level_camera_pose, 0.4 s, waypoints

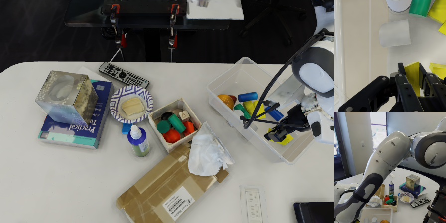R 326 633 237, -23 97 1, 73 17 66, 22. Camera 687, 0 89 45, 100 0 0
R581658309477597501573517566022

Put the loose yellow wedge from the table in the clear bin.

R581664309475597499573520565000
